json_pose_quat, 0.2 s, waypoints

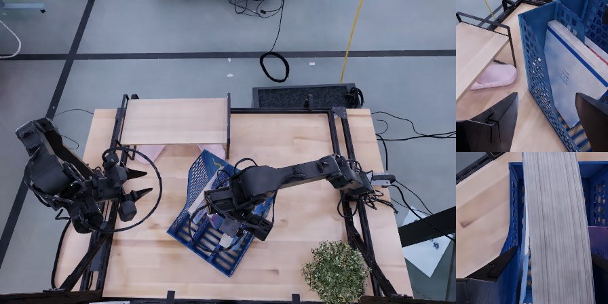R -161 -32 218, -27 15 -95, 54 84 -2, 39. L -67 217 323, 38 -72 -59, -89 -46 -2, 43. Camera -310 -36 1041, 42 4 -91, 2 -100 -3
{"right": {"position": [-0.161, -0.032, 0.218], "rotation": [0.151, -0.279, -0.948, -0.034], "gripper": 0.039}, "left": {"position": [-0.067, 0.217, 0.323], "rotation": [0.230, 0.758, -0.468, 0.393], "gripper": 0.043}}

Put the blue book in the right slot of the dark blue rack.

{"right": {"position": [-0.161, -0.032, 0.213], "rotation": [0.144, -0.280, -0.948, -0.035], "gripper": 0.000}, "left": {"gripper": 0.044}}
